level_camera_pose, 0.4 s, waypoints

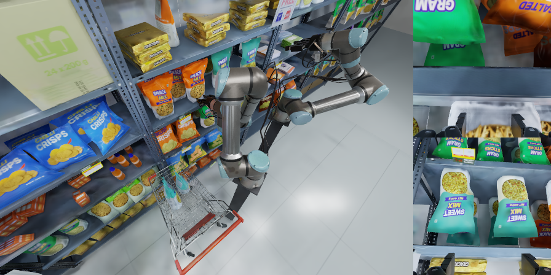R 470 451 971, -60 42 68, -75 1 -66, 79. L -45 818 963, -55 34 77, -81 0 -58, 57. Camera 844, 0 81 59, 100 0 0
R617613493440542568425501434079 L489705491445534577419500442057

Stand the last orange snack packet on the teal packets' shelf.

R618612493440542568425501434080 L488705491445534576419500442056
